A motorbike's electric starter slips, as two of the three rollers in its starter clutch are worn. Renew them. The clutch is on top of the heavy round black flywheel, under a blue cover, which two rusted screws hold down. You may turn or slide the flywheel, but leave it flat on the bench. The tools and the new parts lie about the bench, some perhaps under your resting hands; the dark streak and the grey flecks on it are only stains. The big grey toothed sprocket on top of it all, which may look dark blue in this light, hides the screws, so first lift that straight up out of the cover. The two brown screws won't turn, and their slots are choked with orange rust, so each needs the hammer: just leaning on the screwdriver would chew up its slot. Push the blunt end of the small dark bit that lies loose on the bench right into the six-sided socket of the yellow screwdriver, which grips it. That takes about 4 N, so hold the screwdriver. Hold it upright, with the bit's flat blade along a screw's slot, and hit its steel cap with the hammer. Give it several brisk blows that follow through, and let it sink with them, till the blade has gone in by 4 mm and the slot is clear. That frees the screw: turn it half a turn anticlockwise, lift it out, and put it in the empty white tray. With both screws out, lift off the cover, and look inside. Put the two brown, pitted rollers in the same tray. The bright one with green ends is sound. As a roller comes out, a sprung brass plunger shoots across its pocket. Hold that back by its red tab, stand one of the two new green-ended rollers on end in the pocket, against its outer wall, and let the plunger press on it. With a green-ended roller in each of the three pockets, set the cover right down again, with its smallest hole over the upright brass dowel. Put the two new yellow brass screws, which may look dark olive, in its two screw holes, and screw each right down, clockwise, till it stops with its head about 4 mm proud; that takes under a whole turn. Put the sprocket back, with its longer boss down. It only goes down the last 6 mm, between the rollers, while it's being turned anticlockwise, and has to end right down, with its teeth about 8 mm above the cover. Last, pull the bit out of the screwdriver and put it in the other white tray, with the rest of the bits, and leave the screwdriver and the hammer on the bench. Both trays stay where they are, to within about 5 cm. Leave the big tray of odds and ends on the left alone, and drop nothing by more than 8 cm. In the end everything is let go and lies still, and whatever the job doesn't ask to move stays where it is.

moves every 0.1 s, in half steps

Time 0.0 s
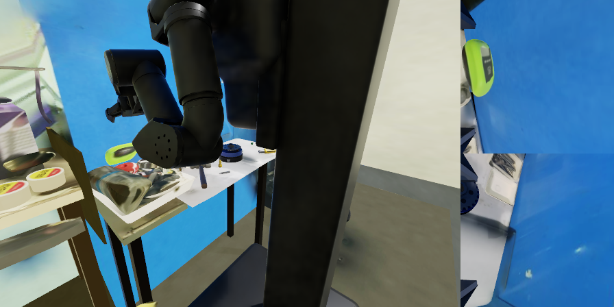C520 R516537519427559534543501590107e605505434 L408537437449557564578499563107e481532347

R494502500e502502507
R476510495496498500500e504508523
R452524487490496503500e506516547
R435536478489494500500e507518569
R430548464485490494500e507520586
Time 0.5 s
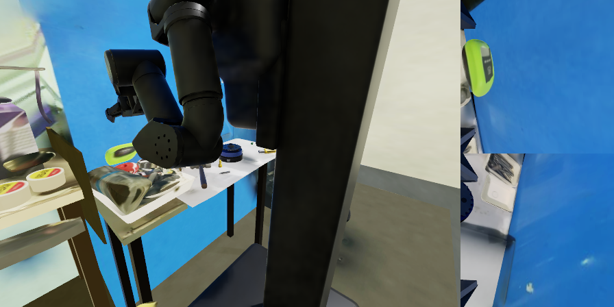C520 R507543516427562529541507591107e606507444 L408537437449557564578499563107e481532347

R433558450485486488500e504518599
R447566442488484481500e501512603
R466572436491482473500e496506603
R486572439497482469500e492498602
R506566449499480468500e492492591
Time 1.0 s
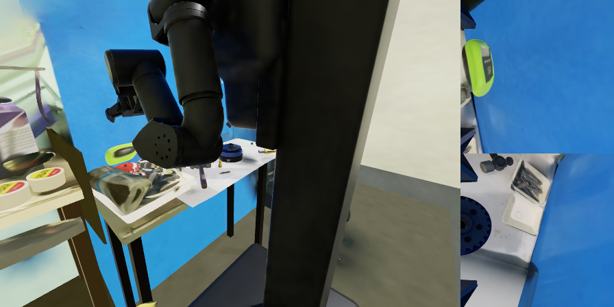C520 R498561502440579515531506595107e606509468 L408537437449557564578499563107e481532347

R521558459501482468500e491490576
R523542477505486476500e492490557
R516524485504490484500e496492533
R509510493502496494500e497496514
hold
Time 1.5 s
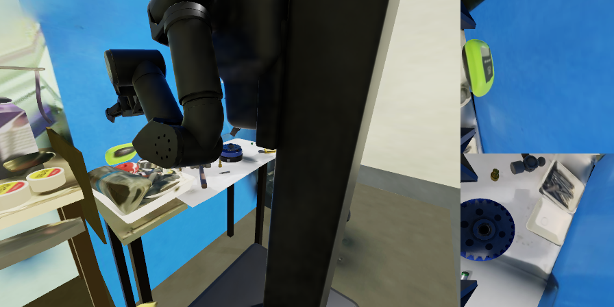C520 R502568497451586512523499597107e605507479 L408537437449557564578499563107e481532347

hold
hold
hold
R496508500500500500460
R493516502500500500460
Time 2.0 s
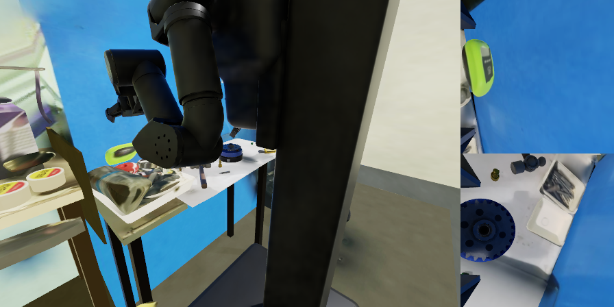C520 R502569497451586512523500597089e605507479 L408537437449557564578499563107e481532347

R491518501498500499460
R494516500498500499476
R493514502500500500489
R494514500
R496512500e495500513
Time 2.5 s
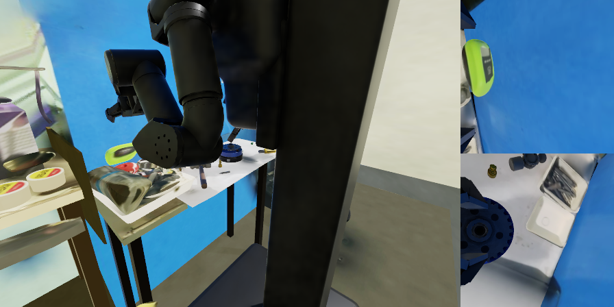C520 R500573497451586512523500597056e603508480 L408537437449557564578499563107e481532347

R496512500e496498511
R497510501
R496510500
R496510500
R496510500
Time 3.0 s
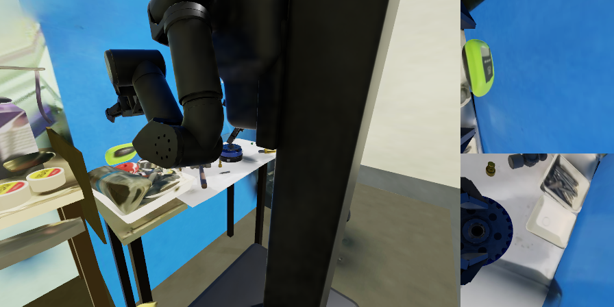C520 R499575497451586512523500597056e603509481 L408537437449557564578499563107e481532347

R497508501
R496508500
R496510500
R496510500
R496510500
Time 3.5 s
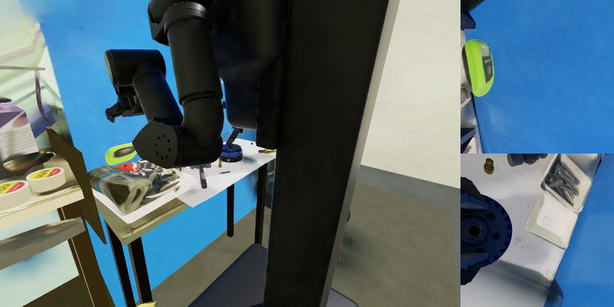C520 R499577498451586512523500597056e602509482 L408537437449557564578499563107e481532347

R496508500
R498504499500500500460
R498502499500500500460
R498502499500500500460
R500502500500500500467
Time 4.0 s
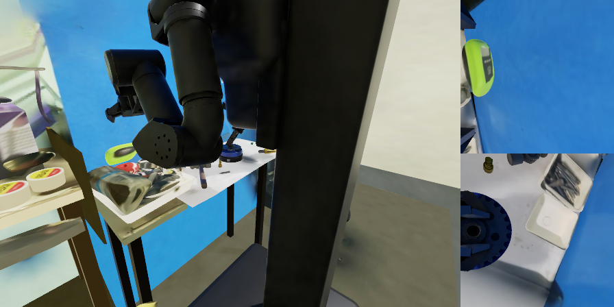C520 R498578498451586512523500597034e601510482 L408537437449557564578499563107e481532347

R500502500500500500467
R500502500500500500467
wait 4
R500456500
R500412500
R492386504
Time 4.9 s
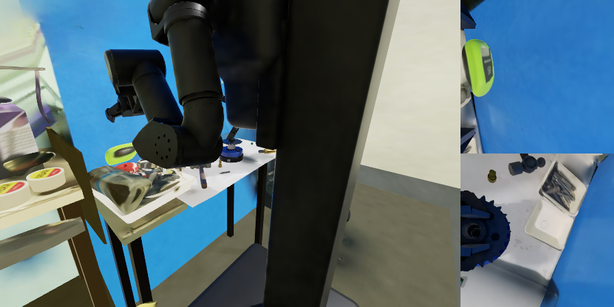C520 R500568496453588510522501598034e600511481 L408537437449557564578499563107e481532347

R490382511
R488426515504502506490e463532503
R488470521504502506490e488506509
R500496506
hold
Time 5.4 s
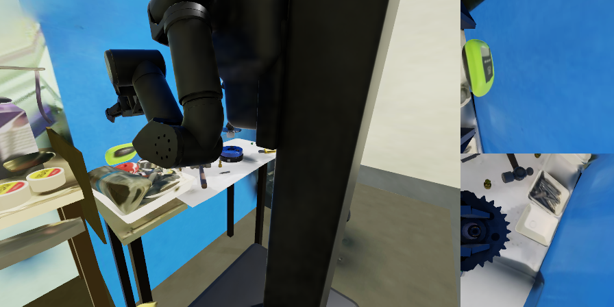C520 R498556497451587511523500597034e594517481 L408537437449557564578499563107e481532347

R491506507499502502490e492504505
R466522522495504502490e481504523
R441544538490502503490e467502550
R427564560492502504490e460496568
R429578576e458488574
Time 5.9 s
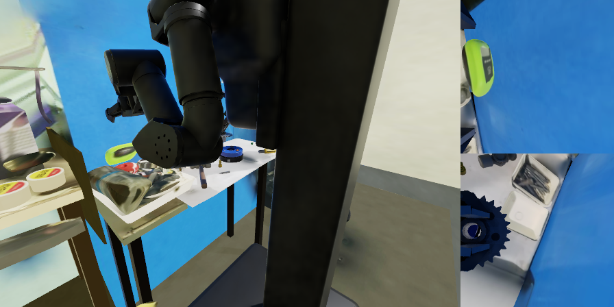C520 R486566508449586508525506597034e588516490 L408537437449557564578499563107e481532347

R446586589501498498490e458482574
R465580596506496496490e463478567
R483564586511496493490e471478551
R495540556508498495490e482486532
R497516520e493494512
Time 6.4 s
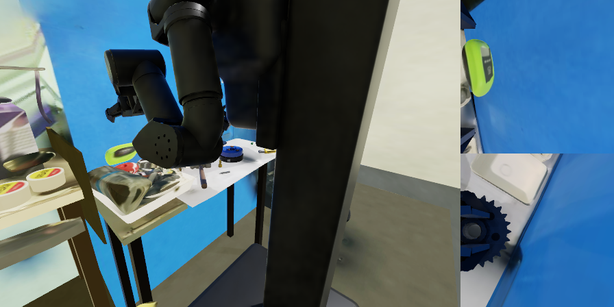C520 R480582526452587512523500597034e581512503 L408537437449557564578499563107e481532347

R499502504
hold
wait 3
R498504499
R498508499
R500510500
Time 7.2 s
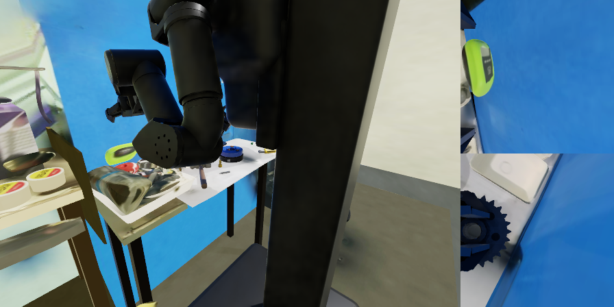C520 R480583527452587512523500597034e581512503 L408537437449557564578499563107e481532347

R498508499
R498510499
R498508499
R498504499500500500523
R499502497500500500523
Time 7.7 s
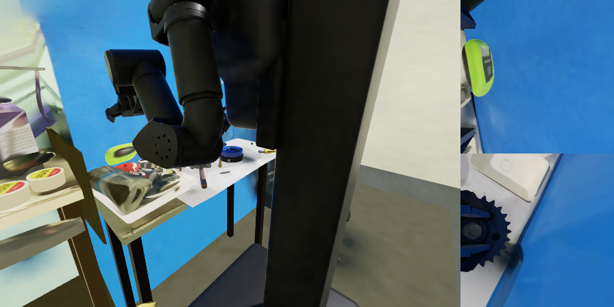C520 R480584527452587512523499597042e581512503 L408537437449557564578499563107e481532347

R499502497500500500520
R499502497500500500506
hold
hold
hold
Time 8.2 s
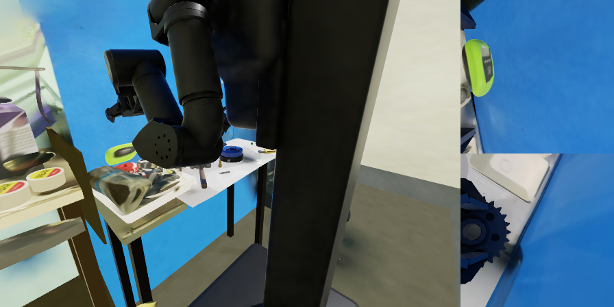C520 R480584527451587512523499597055e581512503 L408537437449557564578499563107e481532347

R501492498
R500480500
R501484503
R500492504
R503498503
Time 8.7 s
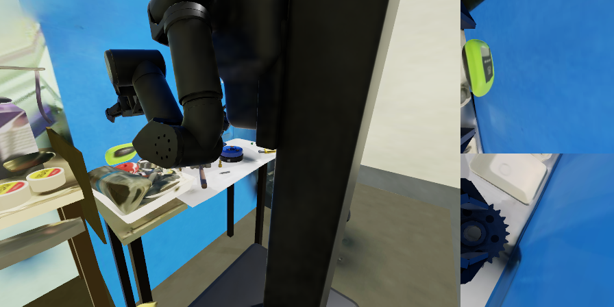C520 R480582526451587512523500597055e581512503 L408537437449557564578499563107e481532347

hold
R501500503
hold
R500500504
R500500504
hold
R499498502499500502500e503500499
R493498506497502508500e507502494
R488496515494506515500e510506484
R486496520492508521500e515512476
R490494528493508525500e519514466
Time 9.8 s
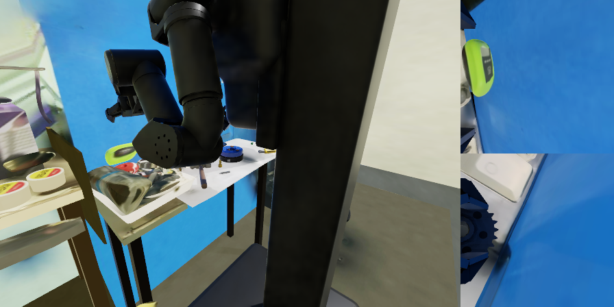C520 R476580530441580510525506597055e583513499 L408537437449557564578499563107e481532347

R498492533494508528500e525514460
R511490540495506530500e531514452
R529490543499504532500e535512447
R551492542504502529500e539508440
R576496536506498524500e541502436
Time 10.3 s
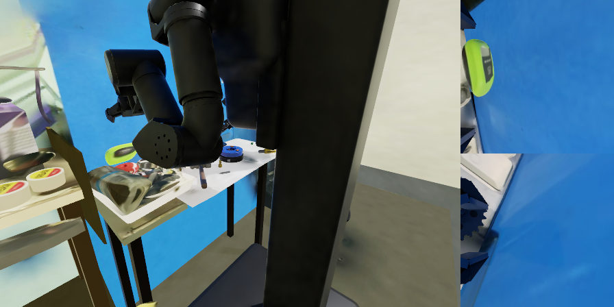C520 R481576539421560510522513597055e591516486 L408537437449557564578499563107e481532347

R597500525510494519500e544498433
R617506513513490511500e544492431
R632514493514484503500e544486431
R644518478514480497500e543480430
R653524460512478490500e542476432
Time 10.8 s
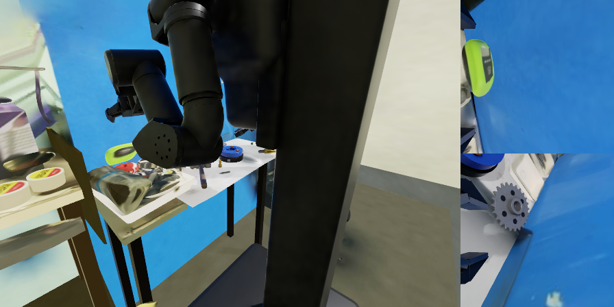C520 R511577537416554503505502600055e601513470 L408537437449557564578499563107e481532347

R658526447510476484500e539472435
R654524439507476481500e534470442
R647522437504476478500e529468449
R632518438501478479500e527470457
R611512447500484483500e519474465
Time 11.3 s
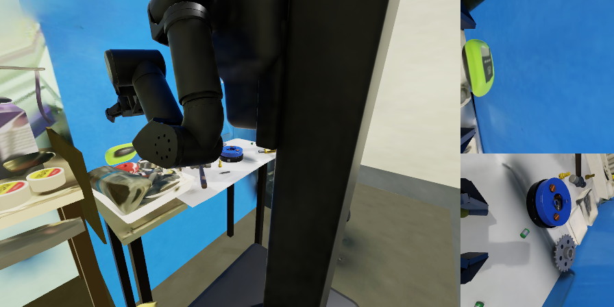C520 R546582521427567487481498598055e609507457 L408537437449557564578499563107e481532347

R585510459499488485500e514480473
R551506476499494491500e507488486
R520500492e504494495
R506500500
hold
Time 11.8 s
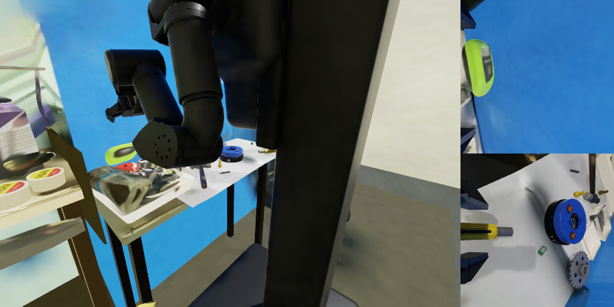C520 R555583516431570483477500597055e610505454 L408537437449557564578499563107e481532347

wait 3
R494520500e494510504
R478558496e478530513
R469568491e473534516
R479536494e485520507
R492508499
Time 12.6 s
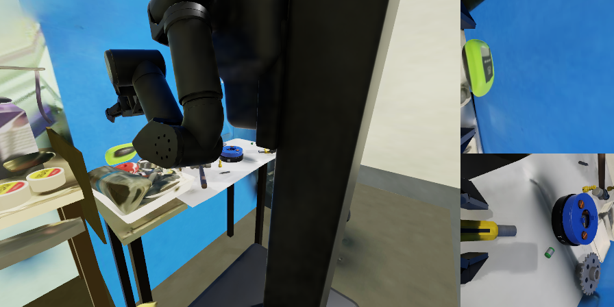C520 R551593516431570484477500597055e607509456 L408537437449557564578499563107e481532347

hold
hold
hold
R499502497500500500460
R501502498500500500460
R500500500500502500460
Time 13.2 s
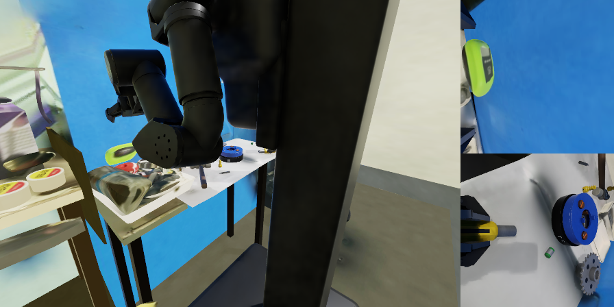C520 R551593515431570484477500597026e607509456 L408537437449557564578499563107e481532347

R500500500500502500474
R500500500500500500475
R501500498500500500475
R501466498
R500430500
R501412503
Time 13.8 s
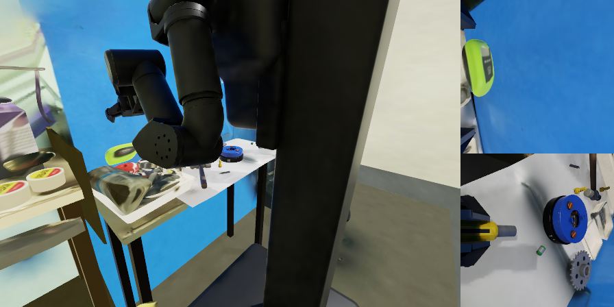C520 R551584516431570484478500597026e609506454 L408537437449557564578499563107e481532347

R503414499
R503448499
R503484499
hold
hold
R484500496502496501490e500502506
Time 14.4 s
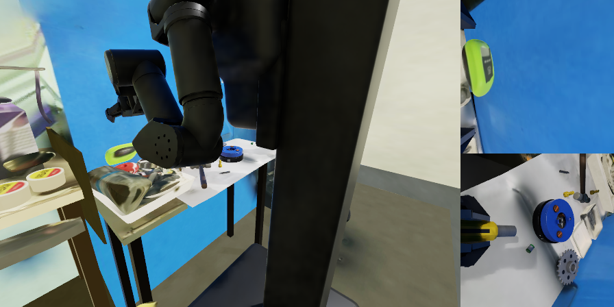C520 R551576515431571484477500597026e612502452 L408537437449557564578499563107e481532347

R442504489506486502490e498506523
R387508476509470505490e495512549
R348504455514458509490e492514569
R337498434517452511490e488512579
R345492411517450511490e487508582
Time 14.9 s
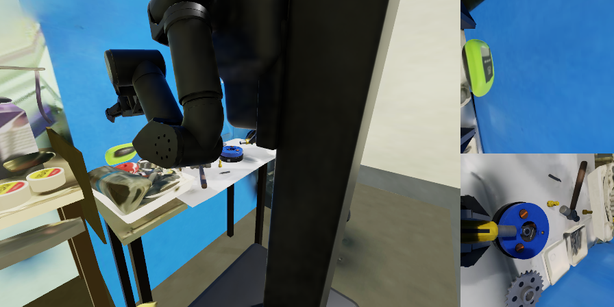C520 R524577508434570474453489588026e611504463 L408537437449557564578499563107e481532347

R366486400517452513490e486502580
R399484399515458512490e485498569
R431486415511468510490e489496553
R461490443506480507490e492496533
R486496476501490503490e496498516
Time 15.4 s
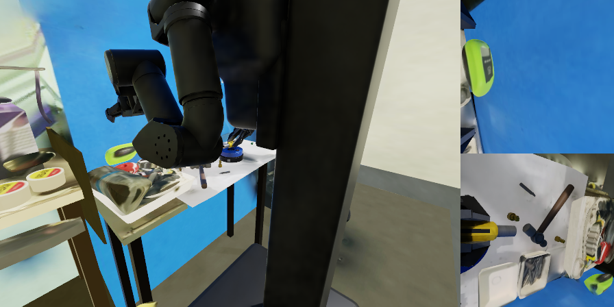C520 R501574487438568462430474567026e608503478 L408537437449557564578499563107e481532347

R496498494
hold
hold
hold
L503500510502502501500e497500501
L509498533506512500500e489502502
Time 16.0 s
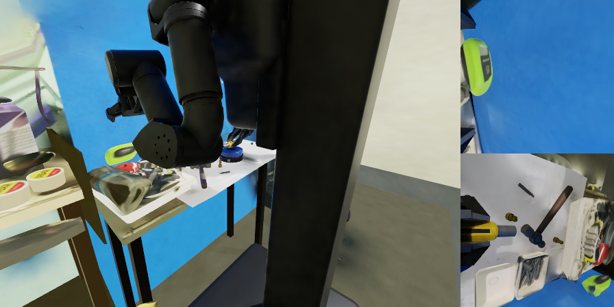C520 R500574486438568461430474566026e608503479 L408536438450556566579498561107e480532347

L521498565508524501500e475504504
L536496592512534502500e463504508
L559498613516546504500e457504508
L581506621513556505500e450502507
L605518620510564508500e443500509
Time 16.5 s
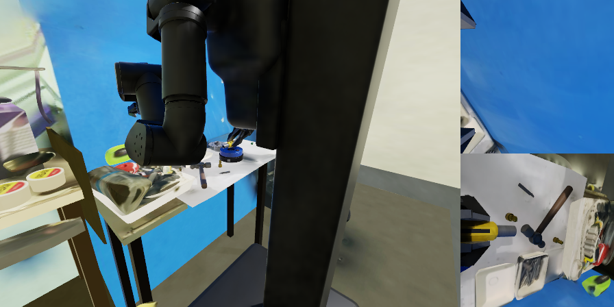C520 R500574486438568461430474566026e608503479 L422536464478546586596496526107e470532349

L631530608507572511500e440498508
L653554582500578513500e440494508
L666574548494582515500e440490506
L669594509487584517500e441488504
L662612470481584517500e444486503
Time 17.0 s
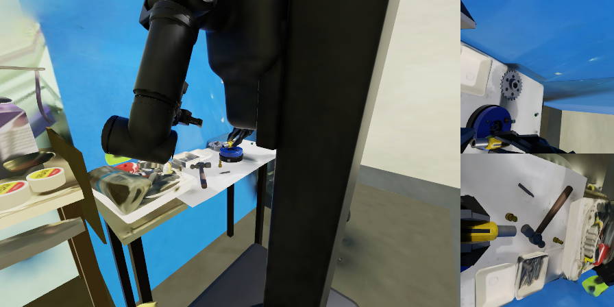C520 R500574486438568461430474566026e608503479 L462553477536550579589508455107e456530350

L643622435479580518500e449484500
L617622409477574517500e454482498
L591614393474566514500e460484498
L561596397476556513500e468486499
L538572414481542510500e477488498
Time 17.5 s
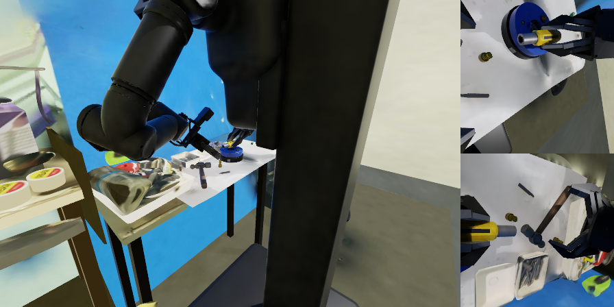C520 R500574486438568461430474566026e608503479 L487580454564568536547503412107e446527350

L517542447489524507500e485492499
L506516479495508502500e494496498
L500504496
hold
hold
hold
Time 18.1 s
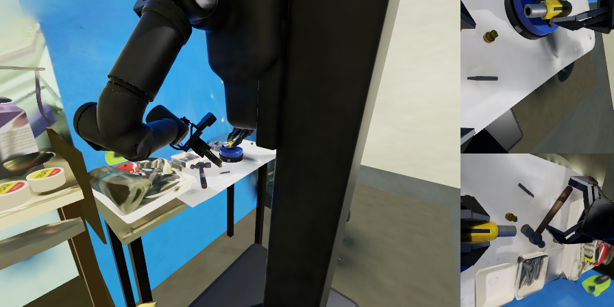C520 R500574486438568461430474566026e608503479 L488583449565571529541500409107e445526350

L508518501500502500460
L513534505500502500460
L515534506500502500460
L509518503500500500460
L507516505500500500460
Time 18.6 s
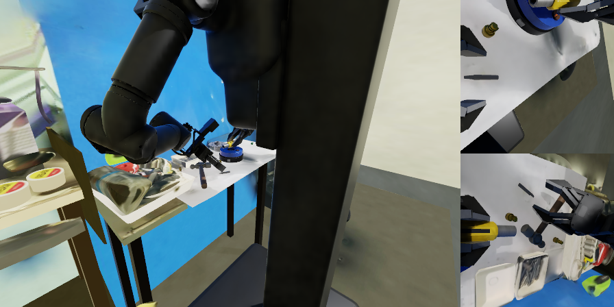C520 R500574486438568461430474566026e608503479 L490589450565571528540500408047e446527352

L509518505502502501469
L509516505502502501485
L507512505
L505512504
L506512502
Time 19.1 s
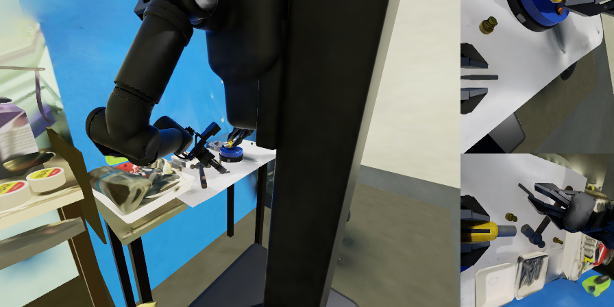C520 R500574486438568461430474566026e608503479 L492593450565571528539501408025e447528353

L505510504
L505510504
L503506503
hold
hold
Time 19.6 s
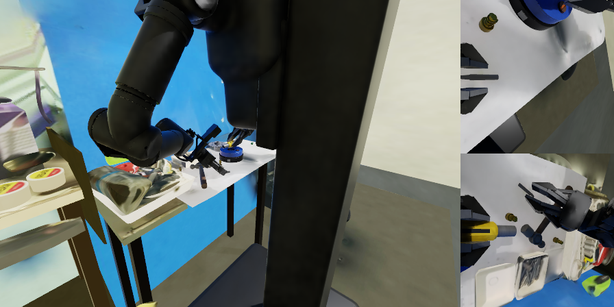C520 R500574486438568461430474566026e608503479 L493595451565571528539501408025e448529354

hold
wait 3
L502500501500500500475
L500500500500500500475
L500500500500500500486
L498500499498500499494
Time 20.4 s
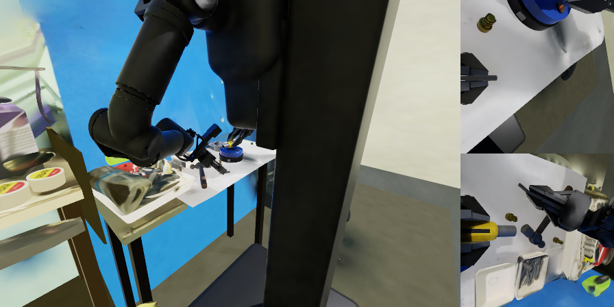C520 R500574486438568461430474566026e608503479 L493595451565571528539501408007e448529354

L498500499498500499494
L500500500500500500494
L500460500
L500420500
L500440500
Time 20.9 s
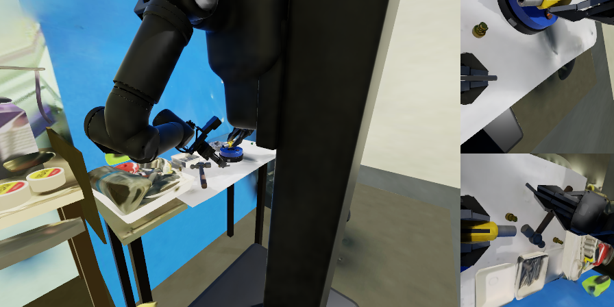C520 R500574486438568461430474566026e608503479 L493586451565571528539501408007e447528353

L500480500
L500502496
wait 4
L495502502496498499494e499500504
L486502514489490494494e494502517
L476502532483482487494e490504533
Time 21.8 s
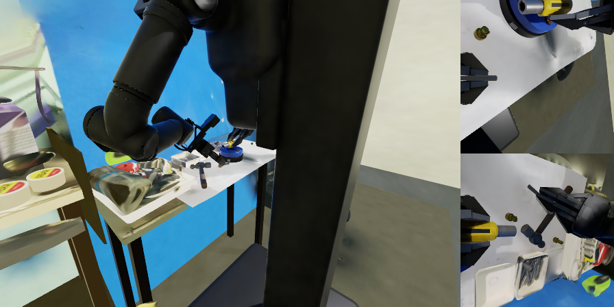C520 R500574486438568461430474566026e608503479 L492585452567570527543494410007e445528355

L468500546478476484494e485506548
L464498553472472479494e481504559
L465492555467472475494e477500568
L467484554463474474494e475496574
L475474550463476474494e475492574
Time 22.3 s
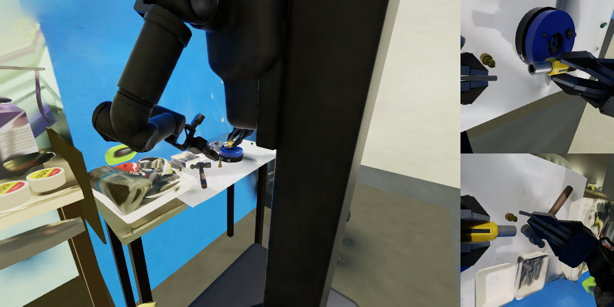C520 R500574486438568461430474566026e608503479 L485583463576561523557457430007e441528370

L483466545465480474494e476488572
L491462535468486476494e478486565
L496460528473490480494e481486557
L499466521478494484494e486486544
L499478515488498491494e492492529
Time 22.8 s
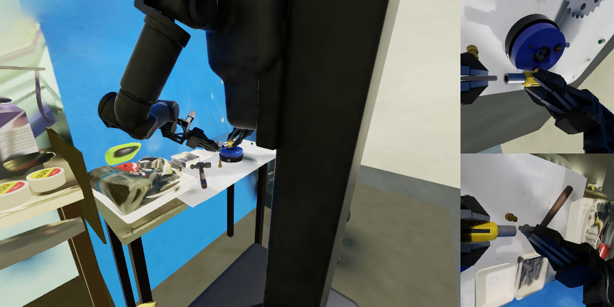C520 R500574486438568461430474566026e608503479 L484575469584551517552431449007e436525383

L497490508e496496511
L499496502
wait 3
L505498504
L508498507500498500494
L511498510
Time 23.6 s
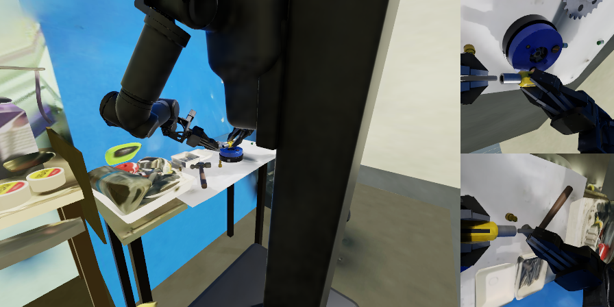C520 R500574486438568461430474566026e608503479 L485574471584551517552430451007e436525385

L508498507
L506498507
L505500508
L509500510
L509500510
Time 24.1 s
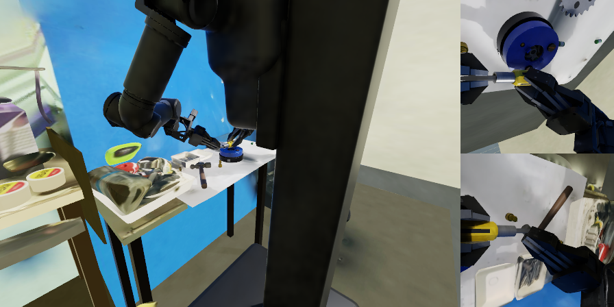C520 R500574486438568461430474566026e608503479 L487574473585550517552430451007e438526387

L507502509
L507502509
L507502509
L509500510
L511498510
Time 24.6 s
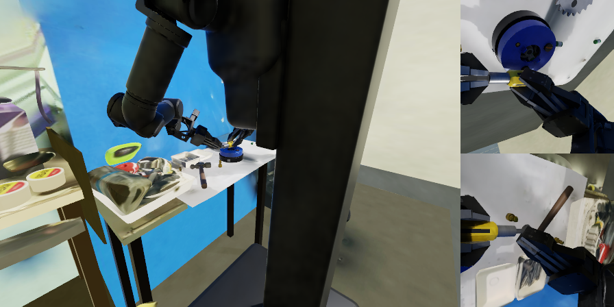C520 R501574486438568461430474566026e608503479 L488574475585550517552430451007e439526389

L509500510e494494511
L509500510e494494511
L507500509
L506500507
L503500503
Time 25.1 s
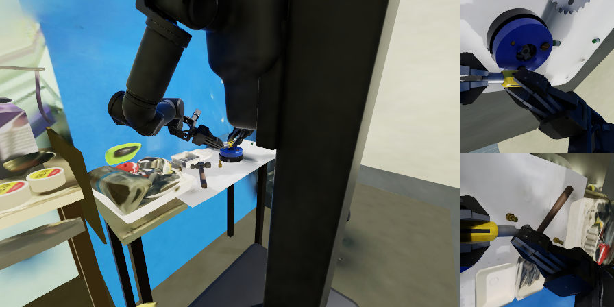C520 R501574486438568461430474566026e608503479 L490574476585551517552430451007e438525390

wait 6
L502498501500500500528
L502498501500500500528
L479480482500500500522
L456464464500500500506
L440458459
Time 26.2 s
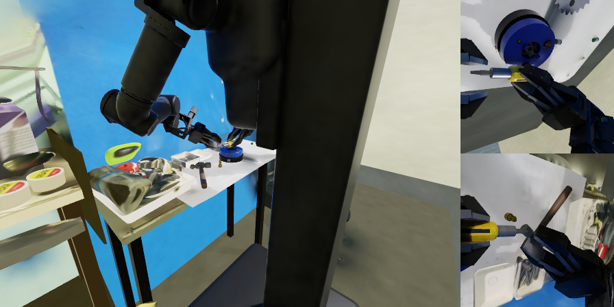C520 R500574486438568461430474566026e608503479 L485570472585550517552430451033e435524387

L445456458
L467474475
L486492493
hold
hold
L499500497499498502500e501500498
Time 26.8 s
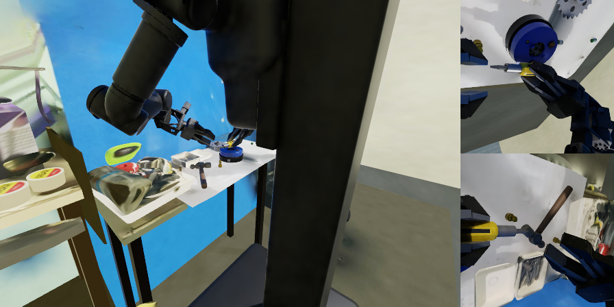C520 R500574486438568461430474566026e608503479 L480565468584551518552430451033e431522382

L500504500e501502496
L502512501502496505500e503502492
L501520503503494510500e502502488
L504524501504494512500e503504486
L506526502506492513500e504504482
